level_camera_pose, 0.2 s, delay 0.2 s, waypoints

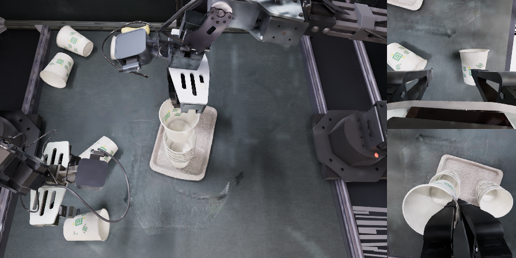R -11 451 250, -26 96 -13, -11 11 99, 1. L -220 596 104, 23 97 -3, 5 -4 -100, 62. Camera 711, 4 92 40, 100 -5 0
R497613312474596487489511599001 L445649276523597497505496400062

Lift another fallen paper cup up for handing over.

R498614313476596487489510599000 L441653264516599500506499400063
